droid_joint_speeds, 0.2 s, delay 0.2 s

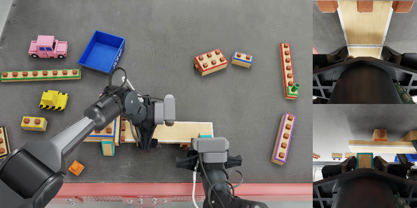R joints 57 75 -20 88 -49 -48, 265 -167 85, 85 -1 -53, 0 100 -1, 31. L joints -34 117 -90 -23 55 67, 323 -42 39, 0 -41 -91, 100 -4 2, 63. Camera -6 -4 840, 46 -5 -88, -4 -100 3

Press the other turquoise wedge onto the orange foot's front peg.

[0.00, 0.00, 0.00, 0.00, 0.00, 0.00, 1.00, -0.01, 0.01, 0.01, 0.01, -0.02, -0.01, 0.74]
